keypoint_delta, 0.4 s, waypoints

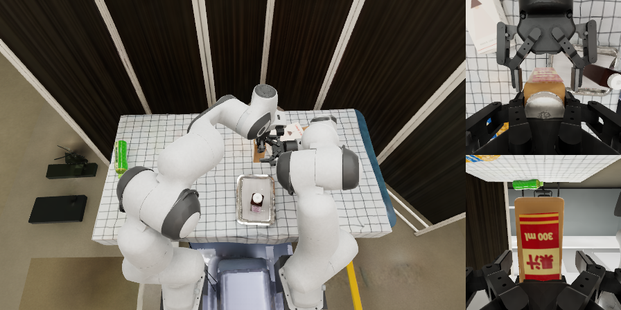R 93 1008 584, -100 0 -5, 5 0 -100, 85. L 90 966 588, 1 100 0, 5 0 -100, 43. Camera 1253, -2 87 49, 100 2 0

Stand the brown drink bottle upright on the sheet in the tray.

R614491507500500504501500495 L500524483499499538493500457
